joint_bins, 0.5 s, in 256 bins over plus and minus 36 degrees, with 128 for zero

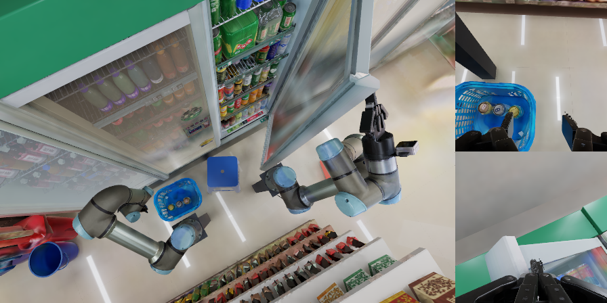R joints 176 -131 84 -230 -152 111, 92 -439 1839, 87 -12 47, 9 -91 -41, 0. L joints 112 -33 123 -161 -83 22, 270 605 677, -35 0 -94, -1 100 0, 61. Camera 49 18 2397, 18 -10 -98, -50 -87 0

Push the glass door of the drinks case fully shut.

162 127 129 132 127 133 0 128 128 128 128 128 128 175
